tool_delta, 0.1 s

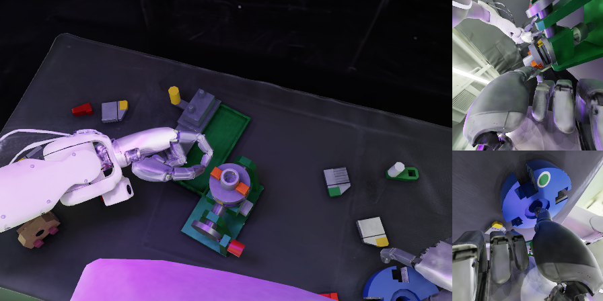R 330 748 58, -25 97 -8, 28 -1 -96, 71, tips -54 -53 202, -53 -135 203, -21 -75 99, -2 -79 92, 15 -87 82. L -34 626 239, 88 26 -41, 35 25 90, 0, tips -37 93 188, -38 98 190, -20 75 102, 0 77 96, 19 83 84. Camera 796, 0 92 40, 100 0 0

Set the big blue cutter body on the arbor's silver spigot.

R500500503500500500502t500499500i500501500l500500500 L500500500i500500500m500500500r500500500
